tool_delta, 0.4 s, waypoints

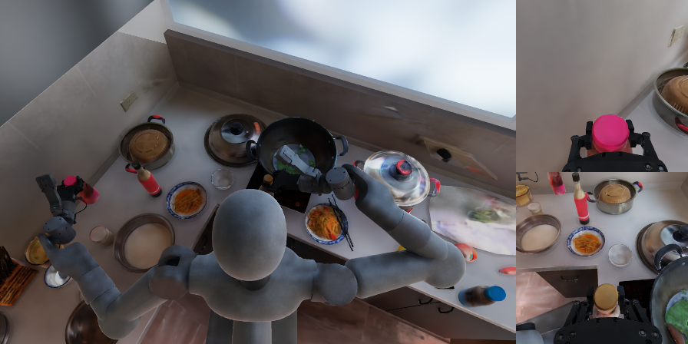R 42 798 441, -75 56 35, 42 -1 91, 32. L -729 944 511, -36 30 88, 93 0 38, 46. Camera 1145, 1 86 51, 100 -1 0

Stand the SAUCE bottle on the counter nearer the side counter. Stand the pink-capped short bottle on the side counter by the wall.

R478504594492500507468 L457456503507499497455
